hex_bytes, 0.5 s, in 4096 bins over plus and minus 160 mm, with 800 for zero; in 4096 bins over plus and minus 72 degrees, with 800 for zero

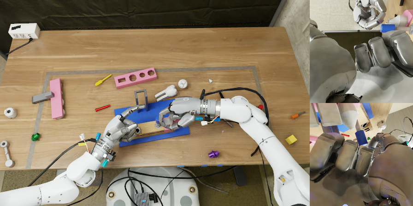R 34 892 314, -54 70 -47, 67 2 -75, 0, tips -54 -162 219, -53 -166 221, -31 -146 129, -10 -149 126, 9 -156 117. L -47 810 311, 92 -39 1, 21 53 82, 95, tips -64 112 217, -67 226 217, -20 149 122, 1 151 118, 20 157 110. Camera 1036, 0 91 42, 100 0 0

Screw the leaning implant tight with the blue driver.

89B6067367C590B82A88F7609278737856C786C800800800800800800800800800800800800800800800000800800800800800800800800800800800800800800800
